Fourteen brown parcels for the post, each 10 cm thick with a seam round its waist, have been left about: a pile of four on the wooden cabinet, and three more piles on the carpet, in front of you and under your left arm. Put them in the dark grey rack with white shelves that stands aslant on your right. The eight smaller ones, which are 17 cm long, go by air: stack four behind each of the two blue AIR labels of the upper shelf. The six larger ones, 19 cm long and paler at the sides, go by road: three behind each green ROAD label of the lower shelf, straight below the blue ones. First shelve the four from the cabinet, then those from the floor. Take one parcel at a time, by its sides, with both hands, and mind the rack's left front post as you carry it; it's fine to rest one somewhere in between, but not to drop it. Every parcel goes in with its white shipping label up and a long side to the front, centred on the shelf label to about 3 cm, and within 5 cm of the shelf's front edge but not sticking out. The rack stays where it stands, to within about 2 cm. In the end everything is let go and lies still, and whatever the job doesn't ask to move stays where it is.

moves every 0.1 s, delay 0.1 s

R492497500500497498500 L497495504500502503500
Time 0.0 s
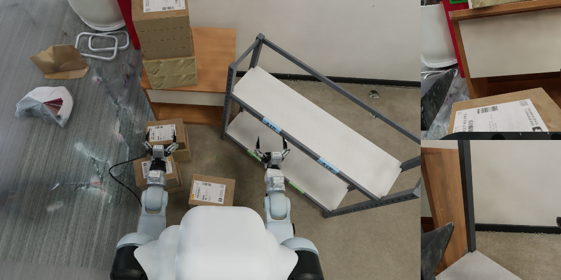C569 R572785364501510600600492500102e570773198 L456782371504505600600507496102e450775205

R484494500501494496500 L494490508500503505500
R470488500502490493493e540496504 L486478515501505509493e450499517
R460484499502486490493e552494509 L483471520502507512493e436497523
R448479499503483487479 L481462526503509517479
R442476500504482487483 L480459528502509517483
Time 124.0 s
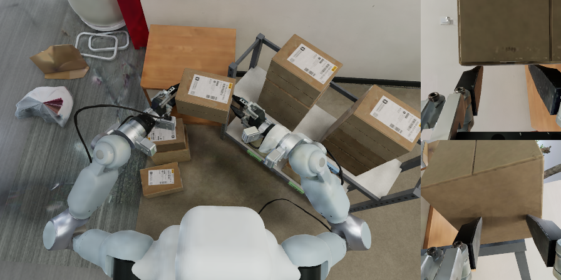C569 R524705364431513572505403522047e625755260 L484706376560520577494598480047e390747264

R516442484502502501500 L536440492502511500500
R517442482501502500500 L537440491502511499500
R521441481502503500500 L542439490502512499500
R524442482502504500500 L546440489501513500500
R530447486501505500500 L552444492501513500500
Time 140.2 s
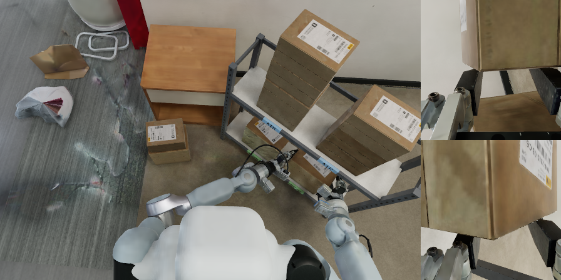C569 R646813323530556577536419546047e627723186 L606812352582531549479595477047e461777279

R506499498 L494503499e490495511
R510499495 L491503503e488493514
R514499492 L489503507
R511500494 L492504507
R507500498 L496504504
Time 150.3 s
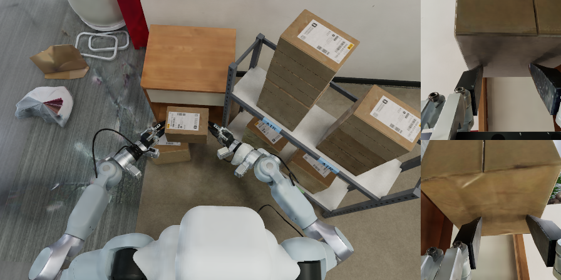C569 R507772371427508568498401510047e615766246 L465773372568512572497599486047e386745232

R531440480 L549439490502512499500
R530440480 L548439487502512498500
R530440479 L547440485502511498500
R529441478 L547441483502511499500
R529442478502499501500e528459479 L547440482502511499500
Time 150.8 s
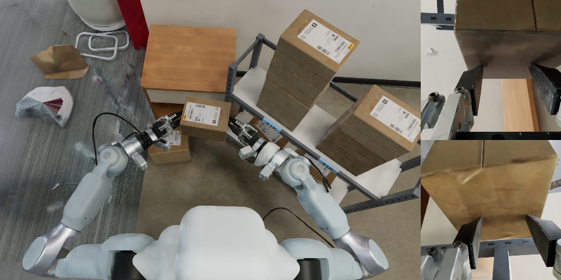C569 R526744362428507569500401510047e632749237 L484745369579511560496599487047e382741242

R525446478e523459478 L543444481502510499500
R522451478 L540449480501509500500
R518457479 L536455480501508500500
R516461480 L533459480502508499500
R516462479 L533460479501508499500
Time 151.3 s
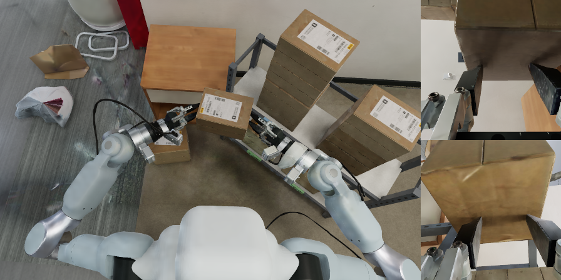C569 R541720354428506569501400510047e642731226 L500721364585511551495599488047e383739255

R517460479 L534458477501508499500
R520456477502499500500 L537454475502508499500
R522454476 L539452473502509499500
R525450473502501500500 L542448470502509499500
R527448471502502500500 L544447469502509499500
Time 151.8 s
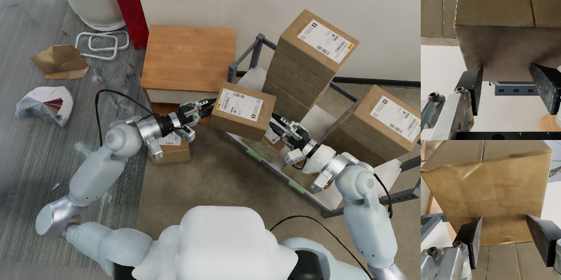C569 R552701346428506569501401510047e639734217 L512702358589511545495599487047e387740270

R529448470502503499500 L546446466502510499500
R530450469502504499500 L547448465502510499500
R533451469502506499500 L549450464502510499500
R534454470501507499500 L550452464502510500500
R537456471501509499500 L554455466502510500500
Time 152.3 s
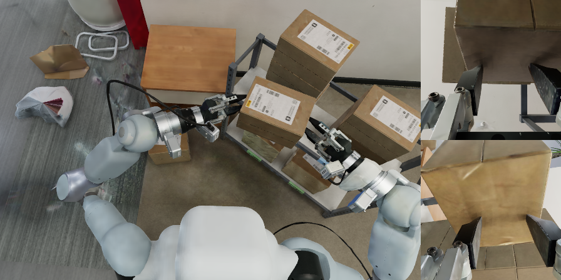C569 R573674330436505577503400509047e635739215 L534675346593510535494599488047e403733299

R540458472501510498500 L556458469501509500500e550470552
R543465476501510498500 L561465475501508500500e555469546
R546469481501511499500 L564469480502508500500
R549477489500512499500 L567478488501506501500
R550483494500512498500e505486491 L569483493501505501500
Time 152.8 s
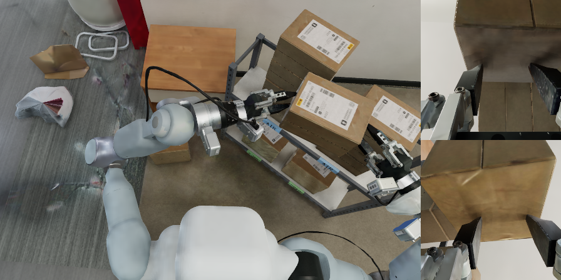C569 R599656318455505589504400508047e638737219 L562656338596509526494599490047e428718322

R551490500500511499500e502487485 L570491499501504501500
R552496505499511498500 L570497503500504501500
R550501509499511499500 L568502506500503501500e540471510
R547502511499510499500 L566504508e535468506
R538504511499508499500e500491485 L556506507
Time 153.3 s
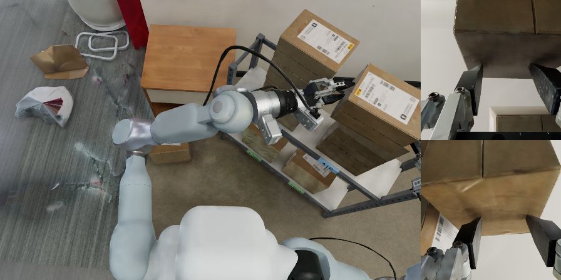C569 R630652319478506597504400507047e639733215 L595652343597509524493599490047e451704329

R531504511499506499500e499490483 L548506504501502502500
R521505508499504499500 L537505500e519478500
R514503507500502500500 L529503497e510476500
R502506505 L516506494
R496511503 L508511490
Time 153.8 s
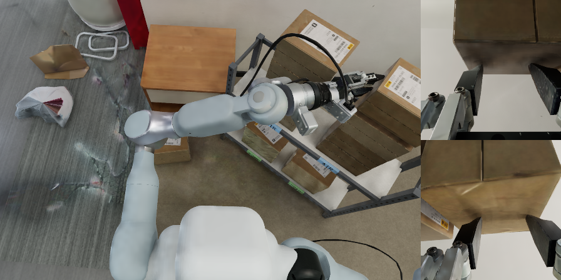C569 R646655322490507599505400507047e638731210 L613655349596510525492599491047e461694330

R493510502e495500486 L505510488e493492500
R492508502e495498485 L504509488e491488499
R492505501 L502505489
R493502500 L502503489
R497499497 L498500493
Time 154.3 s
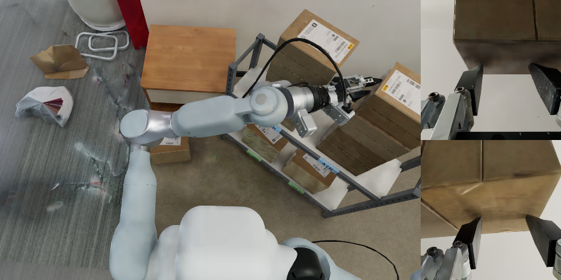C569 R647659322490507599505400507047e635732206 L614659349596511525491599491047e458691330

R502499495 L494499496e487487498
R507498493e499495492 L491499500e484485498
R510498492e498494490 L490499506
R508499495 L494501505
R504499498 L497501502
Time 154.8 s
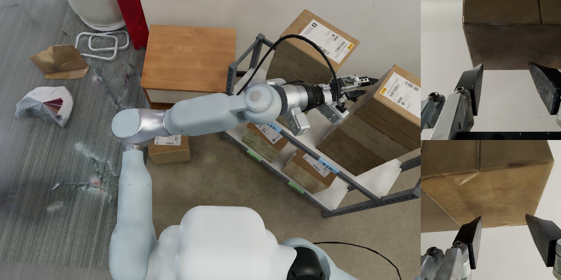C569 R649659319488507599504400508047e635732203 L611659349597510523491599492047e453689330

hold
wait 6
R496505493 L494506497499500499500
R491510486500499500500 L488511495499501498500
R482520477499497500500 L476522491497503496500
R475527471499495500500e473518471 L468530487496505495500
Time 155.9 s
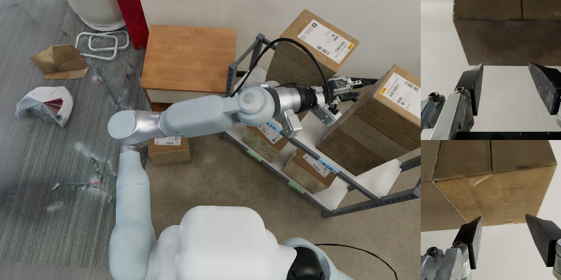C569 R647662315487507599505400508047e631735200 L606662348597509521493599491047e448693329

R469534471499494500500e465519465 L461540485495506494500e452539488
R464539475498494500500 L457543482495506493500e449543481
R459542485496493501500 L456550485495505494500
R457542493496492501500e466511474 L457550486495504494500
R456542502496491501500e471504475 L458552491495503495500
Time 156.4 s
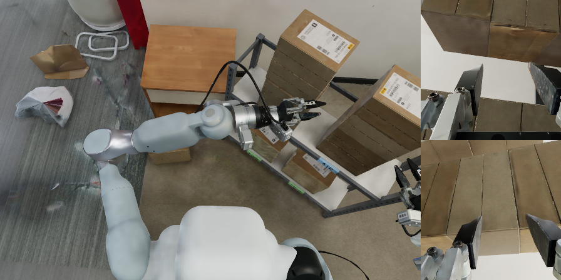C569 R629680303475510596505401511047e615745188 L584683343599498512504598483047e424714321

R457544509494492501500 L459552494495502495500
R456543518493491501500 L460553499495500495500e464537459
R456542523494490501500 L460554501495499496500e468533457
R456542528494490502500 L461554504495497496500
R456542531494491502500 L461553506496496496500
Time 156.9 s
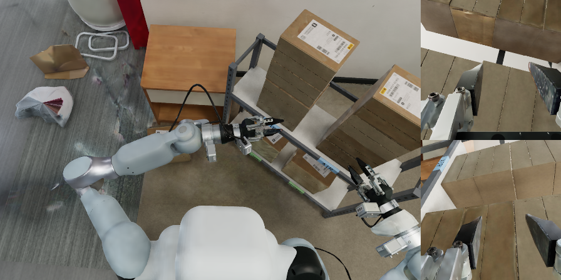C569 R609702311461519590505403522047e606748183 L563709342599490512512596475047e404731301

R455542532494491502500 L463555505496495498500
R454541531494491503500 L463556509496494499500
R454542530495492503500 L462556508497493499500
R454543528496492502500 L462558509497492500500e486511465
R453543525496492502500 L462557507496492500500e488510466
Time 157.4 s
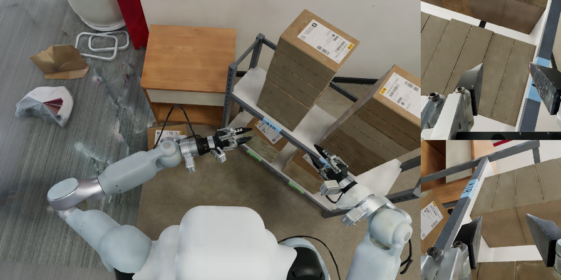C569 R588725328449526582504405532047e610750189 L543736345597487522519594473047e391736283

R453543523496494502500 L460555509497490500500
R452544520497495503500 L459556508498490502500
R451544518498494503500 L459557505498490503500
R453545516498495502500 L458555504498489503500
R453545516499496502500 L458556503498489503500
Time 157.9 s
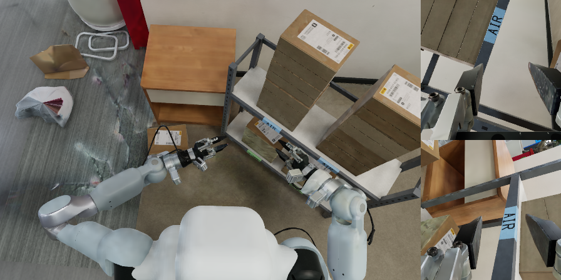C569 R566749340441528575503407537047e610757197 L523763349592489538523594473047e386738269

R452545514500497503500 L457555501498489504500
R453547513500497502500 L455555501498488504500e497504477
R453547511500497502500e484516513 L454552500498488504500e497504478
R453547511500497502500e486514513 L452551500498488505500
R454550509500497501500 L450548499499488506500
